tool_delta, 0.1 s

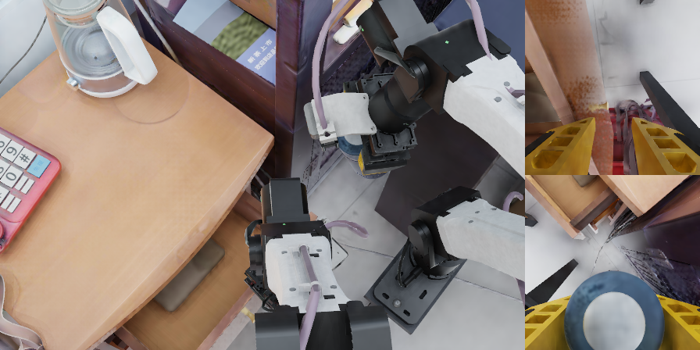R 132 732 363, -26 96 10, -20 -16 97, 63. L 25 859 169, -4 100 -2, 68 1 -73, 34. Camera 833, 0 92 38, 100 0 0

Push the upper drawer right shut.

R500500500500500500459 L504514521508497496498
